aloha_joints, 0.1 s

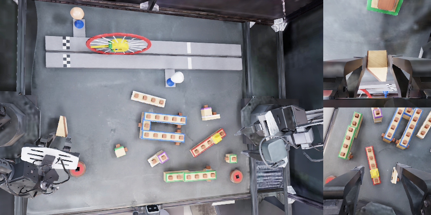R joints 13 -44 41 1 59 -6, -66 -226 241, -16 52 -84, 94 33 2, 50. L joints -49 -9 60 29 59 35, -40 302 49, 48 -14 -87, 23 97 -3, 31. Camera -4 197 870, 7 -27 -96, -2 -96 27
[-0.847, -0.157, 1.040, 0.500, 1.033, 0.612, 0.49, 0.226, -0.776, 0.721, 0.026, 1.030, -0.112, 0.78]

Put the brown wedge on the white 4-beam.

[-0.704, -0.292, 0.963, 0.624, 1.048, 0.570, 0.00, 0.077, -0.645, 0.613, 0.097, 1.063, 0.055, 0.79]
